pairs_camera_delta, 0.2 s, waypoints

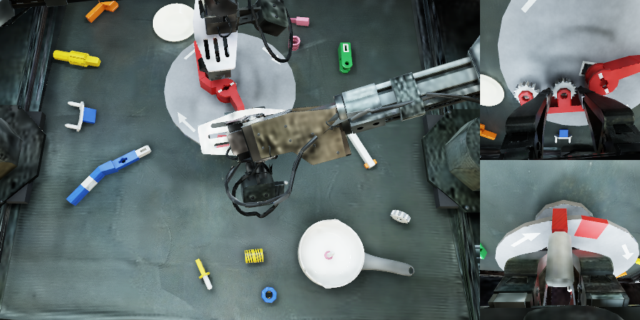R 5 -65 709, -8 -15 99, -99 14 -5, 12. L -47 -167 737, 0 33 94, 14 93 -33, 34. Camera 776, 0 -33 -95

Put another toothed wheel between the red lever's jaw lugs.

R: position x=+2 y=-1 z=+1 rotation rx=+0.3 ry=+0.3 rz=+0.3 grip=-12 | L: position x=-1 y=+0 z=+0 rotation rx=+0.3 ry=+0.2 rz=+0.0 grip=+12
